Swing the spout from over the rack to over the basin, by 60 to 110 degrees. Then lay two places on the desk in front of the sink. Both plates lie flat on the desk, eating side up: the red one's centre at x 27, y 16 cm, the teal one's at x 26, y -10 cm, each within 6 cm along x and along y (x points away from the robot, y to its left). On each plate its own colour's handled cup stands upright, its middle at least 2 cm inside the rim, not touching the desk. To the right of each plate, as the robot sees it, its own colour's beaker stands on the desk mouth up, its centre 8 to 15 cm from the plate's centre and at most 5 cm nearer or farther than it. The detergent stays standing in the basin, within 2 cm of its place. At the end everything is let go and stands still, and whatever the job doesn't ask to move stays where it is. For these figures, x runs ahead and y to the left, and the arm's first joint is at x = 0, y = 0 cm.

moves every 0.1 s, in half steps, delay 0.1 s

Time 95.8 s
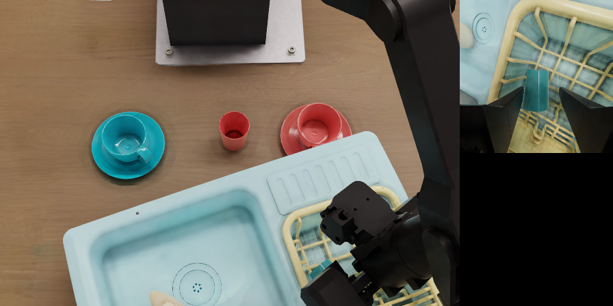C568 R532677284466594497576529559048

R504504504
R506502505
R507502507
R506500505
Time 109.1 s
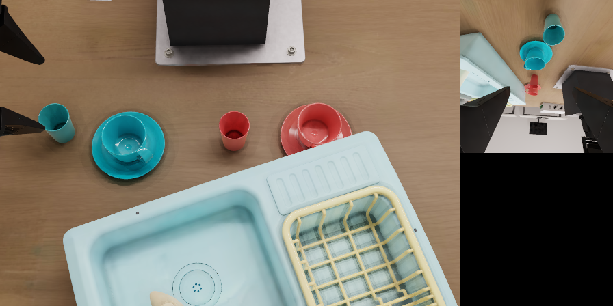C568 R448657337563578503491504599085

hold
hold
hold
hold
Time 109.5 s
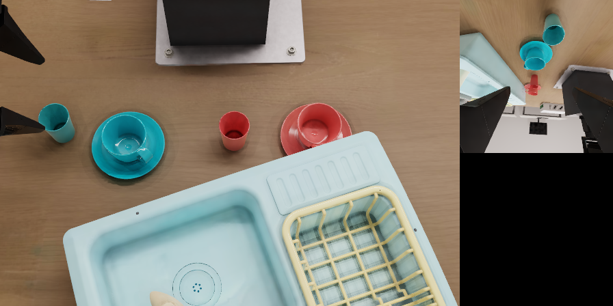C568 R448657337563578503491504599085

hold
hold
hold
hold
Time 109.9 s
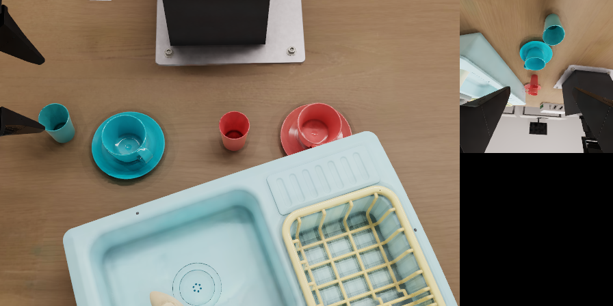C568 R448657337563578503491504599085

done
